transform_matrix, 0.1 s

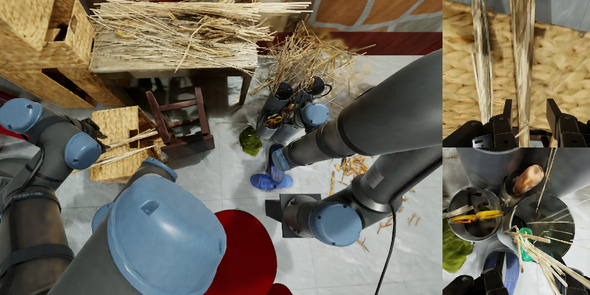R 419 -350 348, 30 -18 -94, 4 -98 20, 48. L 270 447 508, 8 3 -100, 93 35 8, 37. Camera 82 14 1183, 24 -1 -97, 0 -100 1
right matrix: 0.954 0.038 0.297 0.419 0.096 -0.979 -0.182 -0.350 0.283 0.202 -0.937 0.348; gripper: 0.048
left matrix: -0.346 0.935 0.078 0.270 0.938 0.345 0.028 0.447 -0.001 0.083 -0.997 0.508; gripper: 0.037

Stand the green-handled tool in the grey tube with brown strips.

right matrix: 0.953 0.047 0.298 0.422 0.105 -0.978 -0.181 -0.352 0.283 0.204 -0.937 0.338
left gripper: 0.036
